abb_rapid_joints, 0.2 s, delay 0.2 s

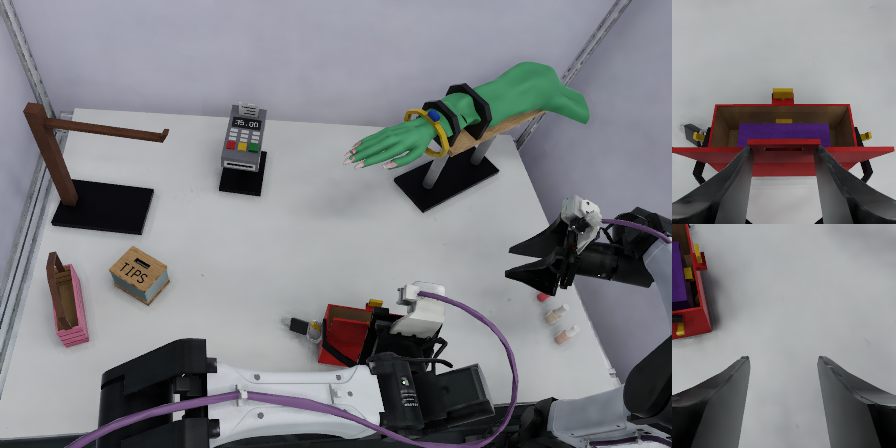R joints -28 83 68 -77 -69 -91, 275 -286 202, 43 83 -35, 89 -46 -1, 50. L joints -86 91 70 -34 -64 -55, 167 -43 186, 92 -18 -34, -18 -98 1, 46. Camera -118 200 859, 56 -21 -80, -11 -98 18
T_ROB_R: MoveAbsJ [-28.1,82.6,67.6,-77.2,-69.3,-91.0], vmax, fine, tool0;
T_ROB_R: g_MoveTo 49.8;
T_ROB_L: MoveAbsJ [-86.4,91.4,69.6,-33.6,-64.3,-54.5], vmax, fine, tool0;
T_ROB_L: g_MoveTo 45.6;

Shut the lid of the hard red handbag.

T_ROB_L: MoveAbsJ [-75.2,99.0,87.2,-51.3,-39.6,-53.7], vmax, fine, tool0;
T_ROB_L: g_MoveTo 0.1;
